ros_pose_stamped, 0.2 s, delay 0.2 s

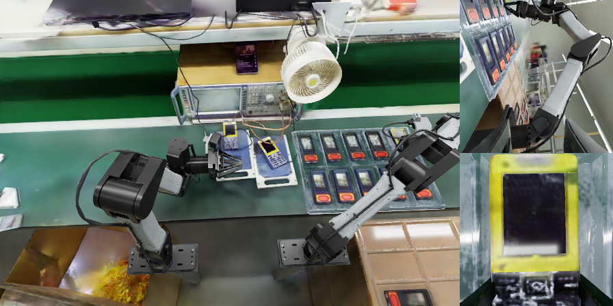R 348 -647 26, 39 1 -92, 1 -100 -1, 54. L 241 -11 152, -1 -100 -4, -16 -4 99, 39. Camera -129 16 842, 51 -1 -86, -4 -100 -2
right_pose: {position: {x: 0.3480, y: -0.6469, z: 0.0256}, orientation: {x: -0.980, y: -0.002, z: -0.199, w: 0.006}}
right_gripper: {position: 0.0537}
left_pose: {position: {x: 0.2408, y: -0.0115, z: 0.1523}, orientation: {x: 0.718, y: -0.062, z: 0.053, w: 0.691}}
left_gripper: {position: 0.0395}

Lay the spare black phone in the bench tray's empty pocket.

right_pose: {position: {x: 0.3458, y: -0.6462, z: 0.0167}, orientation: {x: -0.982, y: 0.000, z: -0.189, w: 0.012}}
right_gripper: {position: 0.0431}
left_pose: {position: {x: 0.2406, y: -0.0115, z: 0.1525}, orientation: {x: 0.718, y: -0.063, z: 0.053, w: 0.692}}
left_gripper: {position: 0.0402}
